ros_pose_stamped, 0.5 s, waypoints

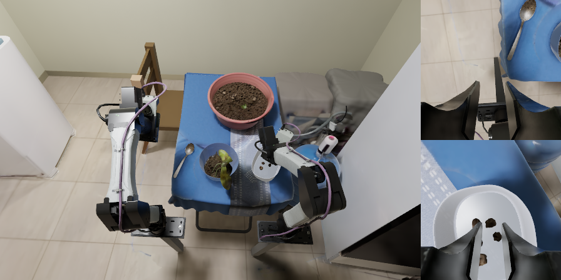R 318 -224 44, 51 -37 -78, -56 -83 2, 25. L 261 271 263, 48 -5 -88, -9 -100 1, 33. Camera -176 32 988, 52 3 -86, 4 -100 0
right_pose: {position: {x: 0.3180, y: -0.2239, z: 0.0441}, orientation: {x: 0.902, y: -0.273, z: 0.316, w: 0.108}}
right_gripper: {position: 0.0251}
left_pose: {position: {x: 0.2612, y: 0.2708, z: 0.2629}, orientation: {x: 0.968, y: -0.043, z: 0.246, w: 0.015}}
left_gripper: {position: 0.0330}

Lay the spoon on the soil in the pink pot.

right_pose: {position: {x: 0.2787, y: -0.2421, z: 0.1557}, orientation: {x: 0.965, y: -0.069, z: 0.250, w: 0.040}}
right_gripper: {position: 0.0258}
left_pose: {position: {x: 0.2727, y: 0.2031, z: 0.1308}, orientation: {x: 0.890, y: -0.189, z: 0.408, w: 0.074}}
left_gripper: {position: 0.0315}
